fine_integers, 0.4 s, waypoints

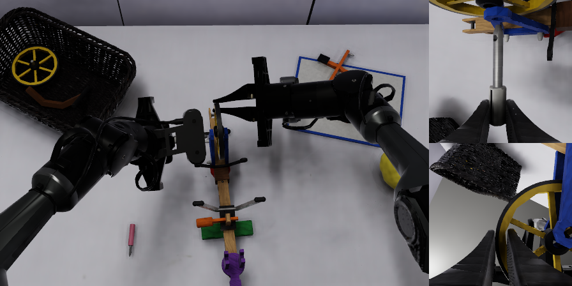R 440 5 151, 11 92 -37, -89 -8 -44, 9. L 386 100 127, 46 -21 -86, -89 -11 -45, 13. Camera 28 14 931, 40 0 -92, 1 -100 0
44048,501,15146,-16644,11240,6247,857,38579,9970,12657,-20919,19769,-7354,1320

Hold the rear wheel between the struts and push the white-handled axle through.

43792,509,14180,-16684,11275,6329,0,38575,9972,12651,-20918,19765,-7368,0
